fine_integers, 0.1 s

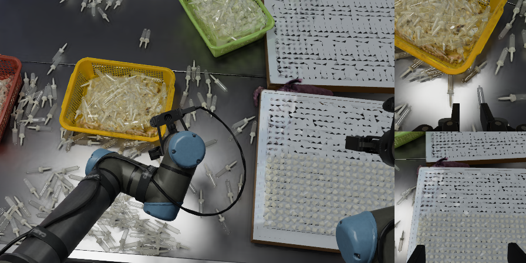R 378 -353 423, 46 1 -89, 0 -100 -1, 88. L 445 106 174, 42 21 -88, 44 -90 0, 26. Camera -24 -5 1273, 43 3 -90, 8 -100 0
37813,-35258,42262,-30385,34,-7452,8760,44524,10572,17375,-28724,-6574,-7084,2639

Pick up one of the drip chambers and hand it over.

37813,-35259,42263,-30385,34,-7452,8760,45320,7300,11391,-28318,-7576,-6984,2700
